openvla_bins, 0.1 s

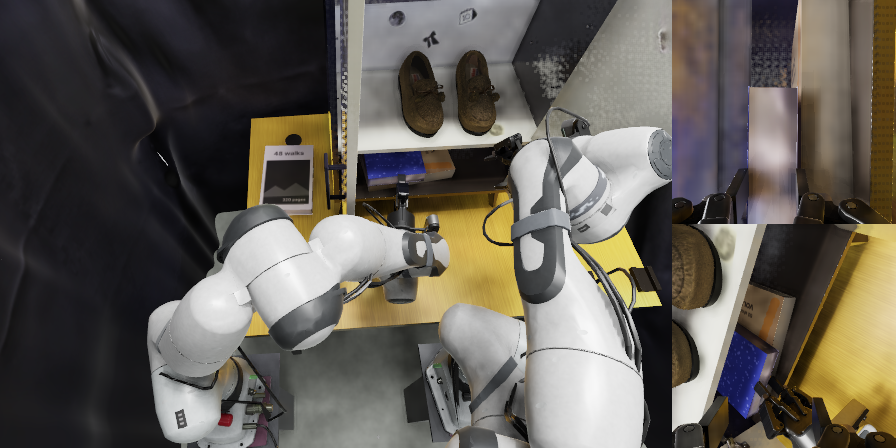R 351 -115 854, -25 -6 97, 40 90 16, 62. L 185 -117 1105, 9 -86 50, 3 50 87, 37. Camera 1118, -2 -47 -88

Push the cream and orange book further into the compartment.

128 128 128 128 128 128 178 128 128 128 128 128 128 1
